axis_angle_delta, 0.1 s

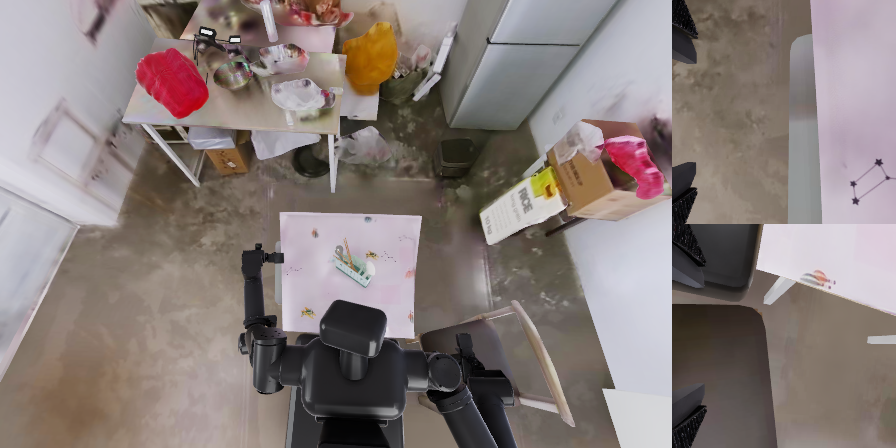R 67 -418 564, 37 9 -92, 16 -99 -4, 82. L 453 465 528, 24 20 -95, -96 -6 -26, 82. Camera 30 36 1889, 43 3 -90, 4 -100 -1

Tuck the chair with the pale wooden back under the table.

right position: -3.0 -2.3 -0.5; rotation: -0.16 0.99 -0.01 4.4
left position: 0.0 0.0 0.0; rotation: 0.91 0.40 0.11 0.1
